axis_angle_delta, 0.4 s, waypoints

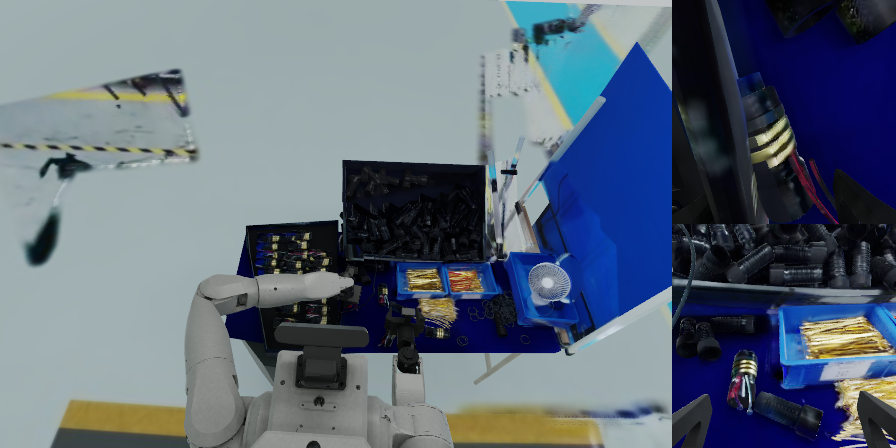R 447 -264 165, 94 -4 -33, -4 -100 2, 89. L 541 -65 50, 19 -10 -98, -21 -98 6, 57. Camera -89 -34 1488, 56 2 -83, 4 -100 1

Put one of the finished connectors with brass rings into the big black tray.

right gripper: 8.9
left position: -0.1 0.0 -1.6; rotation: 0.06 -0.01 1.00 0.3; gripper: 5.8
